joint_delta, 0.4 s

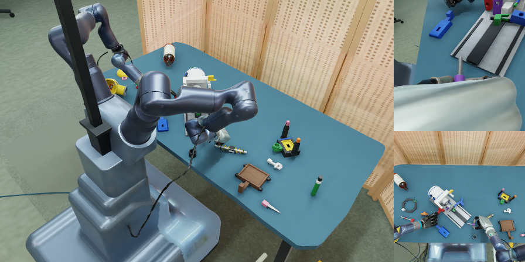R joints 53 -84 -5 -114 -25 68 -9, 315 -120 47, -8 79 -60, 96 -9 -26, 15, tips -9 94 114, -27 109 145, -30 77 98, -43 78 81, -58 81 72. L joints -51 -78 3 -82 102 21 -171, 389 144 73, 70 -70 10, 8 -6 -100, 19, tips -3 92 114, 16 110 146, 17 78 90, 32 83 76, 51 85 69. Camera -399 -758 994, 52 50 -69, 70 -71 1

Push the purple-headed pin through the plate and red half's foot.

R584422632512750571459485i500500500r500500500 L500500500500500500500481t500500500i500500500
